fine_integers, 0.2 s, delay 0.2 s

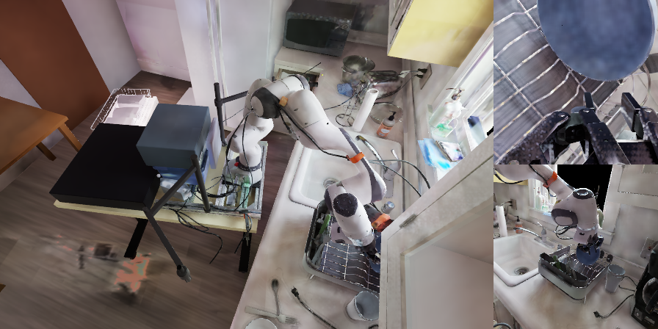R 502 -471 194, 52 -9 -85, 54 -73 41, 34. Camera 93 -809 1097, -8 61 -79, 99 13 0
50172,-47112,19425,26015,9761,6843,3372

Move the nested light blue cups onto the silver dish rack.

48661,-51405,18646,22943,13800,4735,3300
